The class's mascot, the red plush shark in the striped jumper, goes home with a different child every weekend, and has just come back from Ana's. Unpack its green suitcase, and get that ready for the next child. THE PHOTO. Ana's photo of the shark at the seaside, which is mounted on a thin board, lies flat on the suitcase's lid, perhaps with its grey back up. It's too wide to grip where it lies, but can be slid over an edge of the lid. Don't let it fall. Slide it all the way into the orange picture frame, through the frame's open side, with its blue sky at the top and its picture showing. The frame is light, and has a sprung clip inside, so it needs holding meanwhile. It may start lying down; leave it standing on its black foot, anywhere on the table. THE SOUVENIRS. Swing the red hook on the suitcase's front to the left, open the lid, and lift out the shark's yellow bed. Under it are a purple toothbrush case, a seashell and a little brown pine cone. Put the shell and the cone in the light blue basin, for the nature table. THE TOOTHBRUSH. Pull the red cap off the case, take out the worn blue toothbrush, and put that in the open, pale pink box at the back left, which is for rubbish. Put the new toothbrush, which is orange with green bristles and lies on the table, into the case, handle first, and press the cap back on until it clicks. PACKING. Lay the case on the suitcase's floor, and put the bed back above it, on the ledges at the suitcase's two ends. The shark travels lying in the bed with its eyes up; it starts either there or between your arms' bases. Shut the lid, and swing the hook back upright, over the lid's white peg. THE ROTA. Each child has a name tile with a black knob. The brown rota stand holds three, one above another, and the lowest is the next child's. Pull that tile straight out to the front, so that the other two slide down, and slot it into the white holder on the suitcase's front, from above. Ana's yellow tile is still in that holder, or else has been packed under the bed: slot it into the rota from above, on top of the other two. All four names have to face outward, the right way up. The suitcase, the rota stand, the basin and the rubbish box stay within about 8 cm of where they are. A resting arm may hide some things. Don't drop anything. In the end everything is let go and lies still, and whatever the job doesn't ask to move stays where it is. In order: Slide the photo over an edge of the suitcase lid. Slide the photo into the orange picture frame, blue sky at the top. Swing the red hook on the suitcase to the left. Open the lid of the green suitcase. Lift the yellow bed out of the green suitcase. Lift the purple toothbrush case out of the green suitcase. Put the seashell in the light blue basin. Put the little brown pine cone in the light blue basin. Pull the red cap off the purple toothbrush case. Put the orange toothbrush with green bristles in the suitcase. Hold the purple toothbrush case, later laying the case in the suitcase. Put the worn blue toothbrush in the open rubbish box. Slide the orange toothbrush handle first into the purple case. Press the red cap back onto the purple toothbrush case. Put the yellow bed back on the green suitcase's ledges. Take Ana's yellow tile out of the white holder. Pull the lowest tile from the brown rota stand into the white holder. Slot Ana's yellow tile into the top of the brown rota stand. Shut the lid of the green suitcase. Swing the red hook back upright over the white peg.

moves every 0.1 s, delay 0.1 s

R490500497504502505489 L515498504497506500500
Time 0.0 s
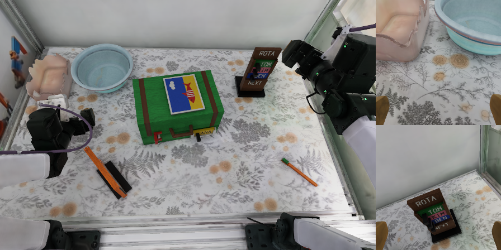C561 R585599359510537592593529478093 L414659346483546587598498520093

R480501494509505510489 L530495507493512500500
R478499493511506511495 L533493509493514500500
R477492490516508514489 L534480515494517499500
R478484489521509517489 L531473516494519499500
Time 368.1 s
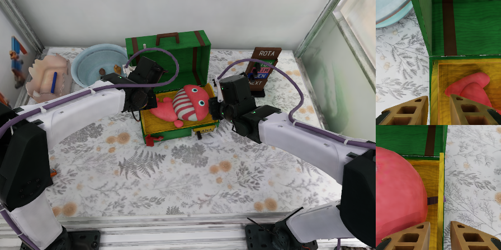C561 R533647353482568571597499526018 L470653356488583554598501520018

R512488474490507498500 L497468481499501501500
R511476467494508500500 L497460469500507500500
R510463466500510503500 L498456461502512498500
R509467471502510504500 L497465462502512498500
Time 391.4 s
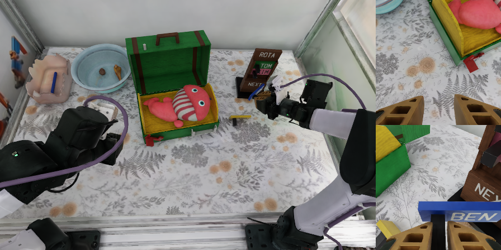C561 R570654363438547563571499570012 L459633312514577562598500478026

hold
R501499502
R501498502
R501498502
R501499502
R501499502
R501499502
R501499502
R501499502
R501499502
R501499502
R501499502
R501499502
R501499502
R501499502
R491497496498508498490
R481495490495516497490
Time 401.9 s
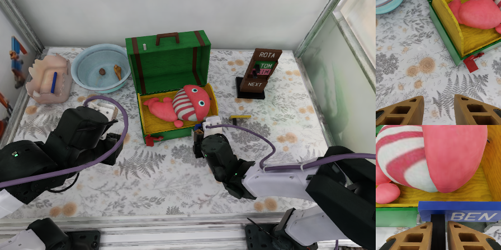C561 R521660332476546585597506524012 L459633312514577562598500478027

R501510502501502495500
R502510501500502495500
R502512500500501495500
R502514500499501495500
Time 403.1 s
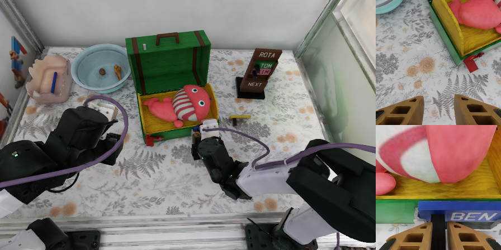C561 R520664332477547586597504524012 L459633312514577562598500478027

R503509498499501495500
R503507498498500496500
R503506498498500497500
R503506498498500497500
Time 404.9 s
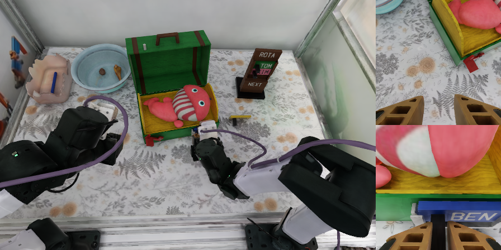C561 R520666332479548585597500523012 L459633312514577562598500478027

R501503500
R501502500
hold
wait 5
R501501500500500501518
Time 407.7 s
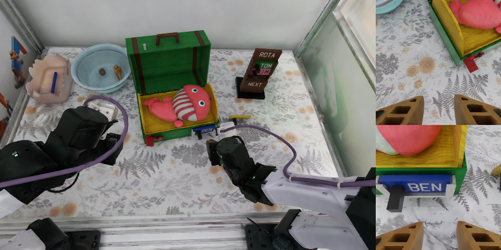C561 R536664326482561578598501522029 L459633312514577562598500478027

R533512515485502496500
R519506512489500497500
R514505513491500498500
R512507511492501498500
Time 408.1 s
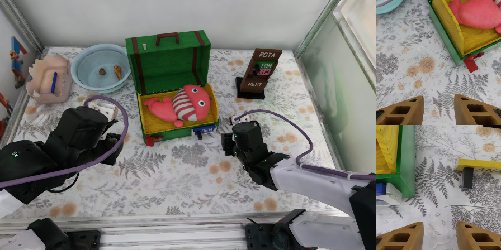C561 R547666332490568573599500514029 L459633312514577562598500478027

R514508513492503498500
R513507512493504498500
R510506510494503499500
R508507507494502499500
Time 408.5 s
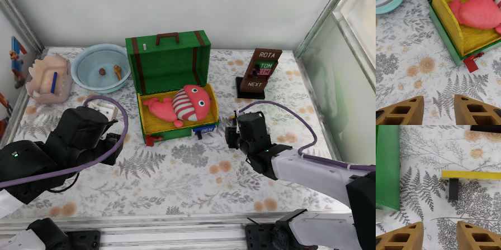C561 R551665337493570571600500509029 L459633312514577562598500478027

R507507506494501499500
R506508505495501499500
R505508504495501499500
R505508504495500498500
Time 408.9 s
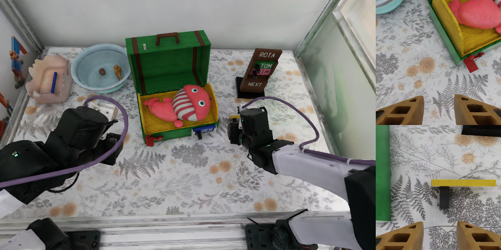C561 R554665340496570571600501505029 L459633312514577562598500478027

R505506506495499499500
R504505505496499499500
R502507502495498499500
R499508500495498498500
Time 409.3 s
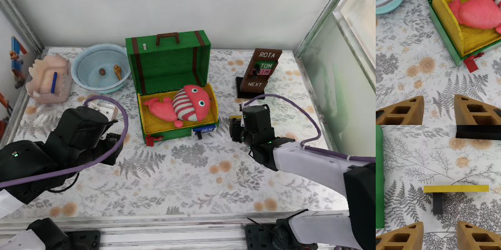C561 R555665342497570571600501504029 L459633312514577562598500478027

R499508499495498499500
R500508499495498499500
R500508499495498499500
R500507499496499499500
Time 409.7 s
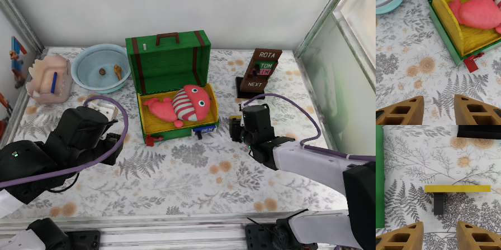C561 R555665342496571570600501505029 L459633312514577562598500478027

R500505499
R500503499
hold
hold
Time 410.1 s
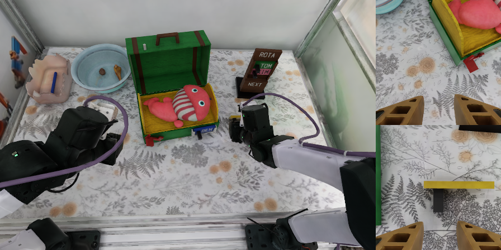C561 R555667342496573568600500506029 L459633312514577562598500478027

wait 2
R498502512503500501500
R497504521505499501500
R495503527507499502500
R494496526510499503500
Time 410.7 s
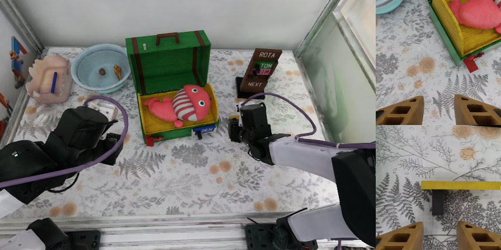C561 R555670343497575566600499506029 L459633312514577562598500478027

R495494522509499503500
R497496516507500502500
R498500512504500501500
R498501509503500501500
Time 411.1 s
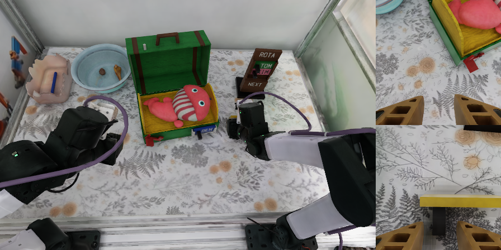C561 R555672347496574568600500506029 L459633312514577562598500478027

R499501508
R500501508503500501500
R500502508502500500500
R499500507
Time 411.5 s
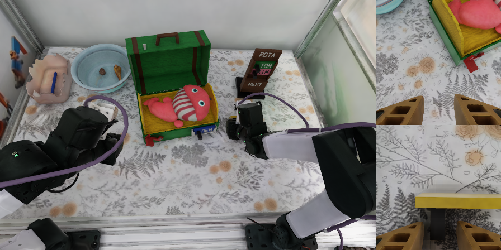C561 R555675348496575566600500506029 L459633312514577562598500478027

R499500505
R500500503
R500500502
R500500502
R500500502
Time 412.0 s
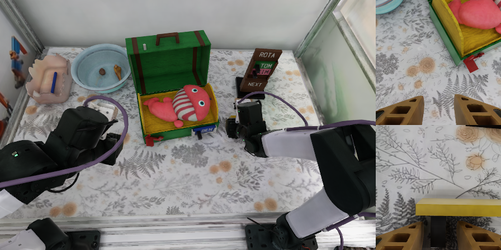C561 R555675349496574567600499506029 L459633312514577562598500478027

hold
hold
hold
hold
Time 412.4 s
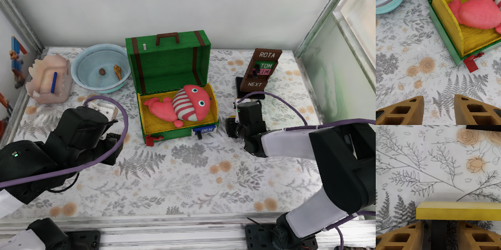C561 R555675350496574568600500506029 L459633312514577562598500478027

hold
R500501498
R500501498
R501501497
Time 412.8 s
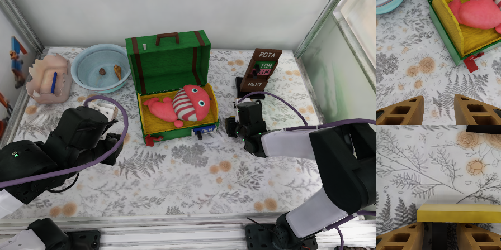C561 R555675350496573568600500506029 L459633312514577562598500478027

R500501497499500500471 L506492512503504502500
R500501498499500500471 L512484523506508504500
R500500499500500500489 L519476534508512506500
R500500499500500500489 L518474533509511504500
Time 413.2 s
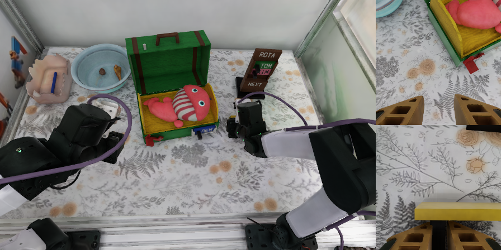C561 R555675350496573568600500506012 L460632315514577562597503474027

R502494491496500499489 L519474535509513506500
R504487484491500498490 L520477537509516508500
R505485481489500497490 L520479535508516508500
R505478485488500497490 L520480537509517509500
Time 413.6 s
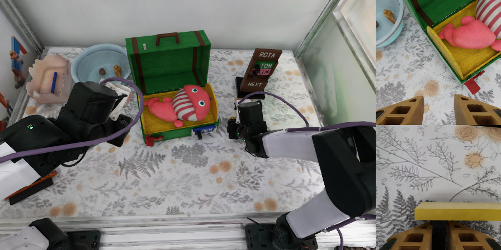C561 R556674347497576565600499506012 L464626325515574566593513465027

R504473493488500498490 L521479539510519511500
R503473497490500498490 L519481535509517509500
R506468504490501499490 L519482534509516509500
R508464509488501499490 L519483533508516509500
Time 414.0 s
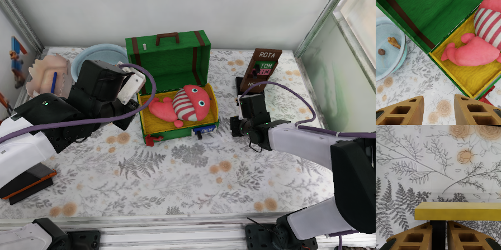C561 R557669346499582557600497506012 L468622335516571568584527453027

R509460514488502499490 L519482534508515508500
R510459514488502500490 L519483535508515508505
R511467506484501499490 L519484534508515508505
R513474501481501499490 L519484535508516508500
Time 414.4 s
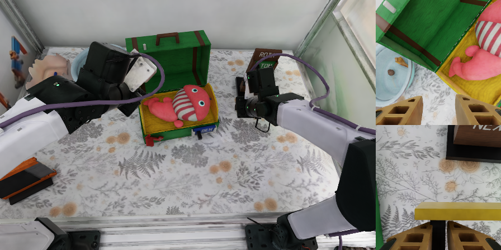C561 R559654355500584555600498503012 L472618344517569570574538445030

R514473500481501500490 L519485536509516508500
R514470500481501500490 L519486536509516508500
R515470499482501500490 L519487535509516508500
R514472504485501501490 L519488533508515508500
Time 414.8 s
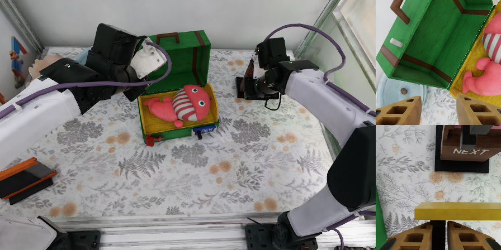C561 R563642362502589546600498500012 L476615354520567572562548438031

R513476506488501501490 L518489532508515507500
R512478510491501501490 L518489532508515507500
R509484506492501501490 L515491526507513505500
R507488512494500501490 L515492529507513506500
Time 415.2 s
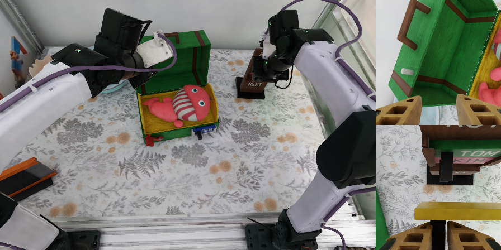C561 R568633370502591542600499497012 L480612362523564573550557435031

R506492519494500501490 L517492532508515507500
R505494523495499501490 L517493533508515507500
R503497514497499501490 L516498532507515508500
R501498500497499500490 L515501530506515508500
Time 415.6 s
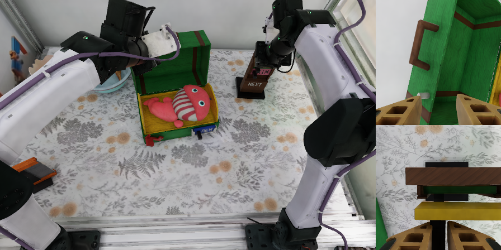C561 R569629380502590543600500496012 L483610371526562574537565434031

R499497494 L514501528505515507500
R499496496498499501490 L511503521503512506500
R499496496 L509503517502510504500
R499496496 L509504513501509503500
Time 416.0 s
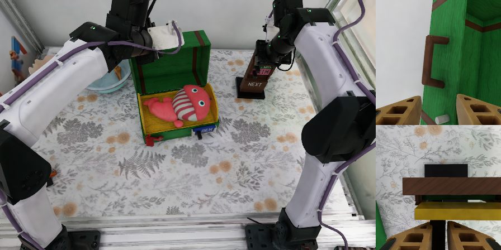C561 R570629380502591542600500496012 L486609378529559575525571434031

R499496496 L508505512501508503500
R499496496 L507507512500507502500
R499497496 L506508512500506502500
R499497497 L506508512500505502500
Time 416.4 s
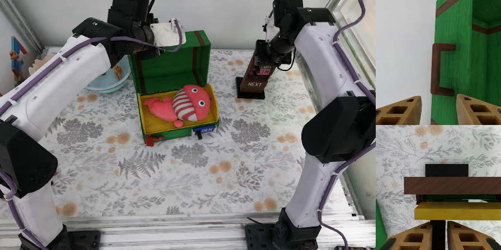C561 R570629380502591542600500496012 L487608381531558576520574436031

R500499497 L506508512499505502500
R500501498 L505507509499505501500
R500503498 L504508507498504500500
R500503499 L502510504498503500500
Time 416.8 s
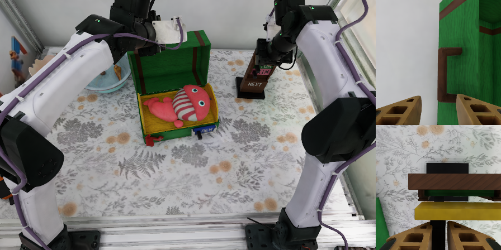C561 R569628379501591542600500497012 L488607384532557576517575437031

R500502501 L503509504498503500500
L503509504498503500500
L503509504498503500500
L503509503498502500500
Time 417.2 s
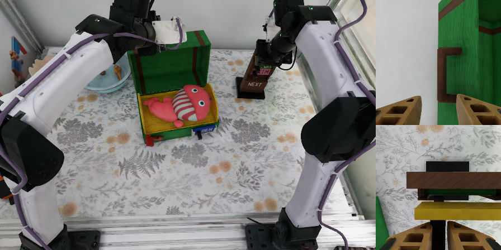C561 R569629379501591541600500497012 L488608384532557575516575436031

L502506502
L502502500
hold
L500498500
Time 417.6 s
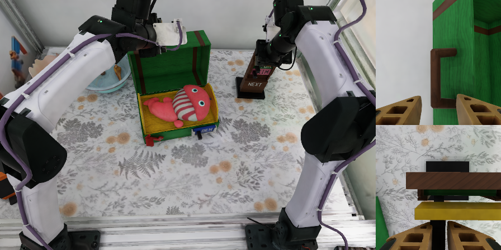C561 R569629379501591541600500497012 L489610385533559574515574435031

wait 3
R501501503501500499490
R502502506502500498490
R503503508503500498490
R503504511503500497490
R504504512504500497490
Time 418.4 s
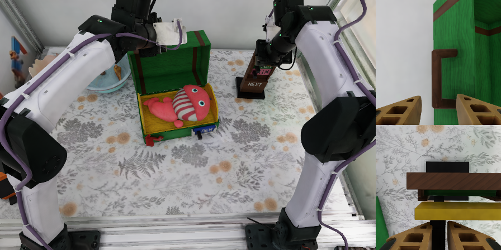C561 R569628379501591541600500497012 L489610385534558574515574435031

R502503511504501498490
R500500510504501500490
R500499508503501500490
R500500507503501500490
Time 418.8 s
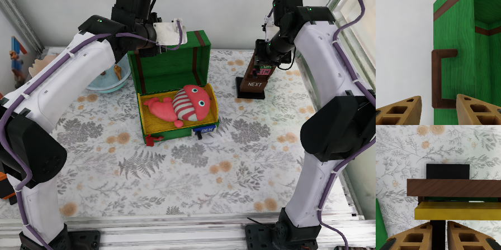C561 R569629381501591542600500498012 L489610385534558574515574435031

R501500507503501499490
R501500507503501499490
R501500507503501499490
R501500507503501499490
R501500506
R500501504
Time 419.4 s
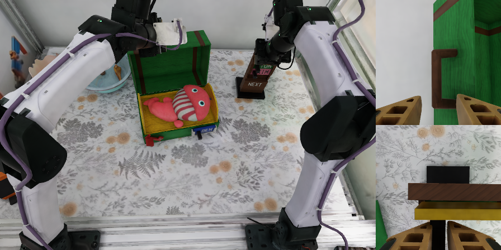C561 R569629382501590543600500498012 L489610385534558574515574435031

R501502502
R501503501
R501503499
R501504499
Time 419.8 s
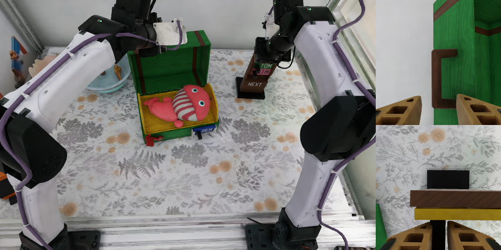C561 R569628383501589545600500498012 L489610385534558574515574435031

R501503499
R501503499
R500503499
R500503499
R500502499
R500502499
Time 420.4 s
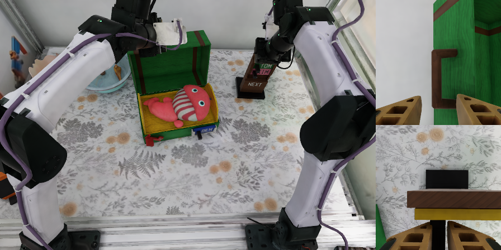C561 R570629383502590544600500497012 L489610385534558574515574435031

hold
hold
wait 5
R500496499502500501508
R500493499504500501500
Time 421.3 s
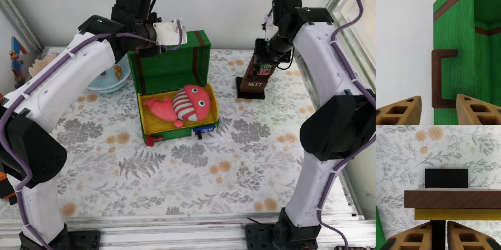C561 R570630382502590544600499497012 L489610385534558574515574435031

R499496499505500501500
R499495499505500501500
R499492499506500501500
R499488499507500501500
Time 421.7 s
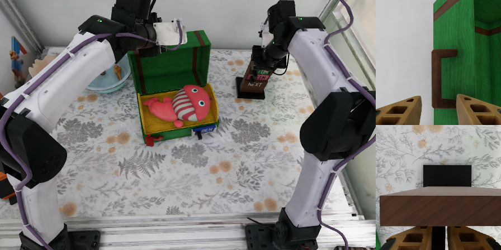C561 R570637382502591542600499497012 L489610385534558574515574435031

R499482498507499501500
R499483497505499501500
R499487498504499501500
R498490497
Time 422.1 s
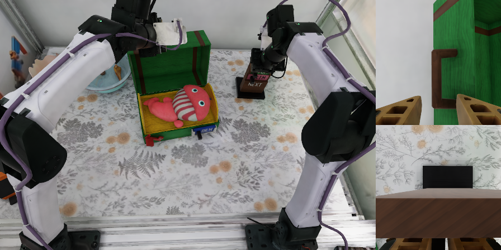C561 R570638383502590543600499496012 L489610385534558574515574435031

R499492497502499501500
R499495497
R498498496500499501500
R498500496
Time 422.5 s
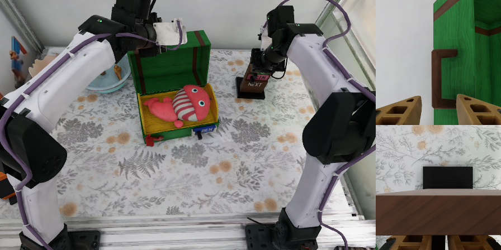C561 R570639383502590544600499496012 L489610385534558574515574435031

R498500496
R498500496
R498500496
R499500496
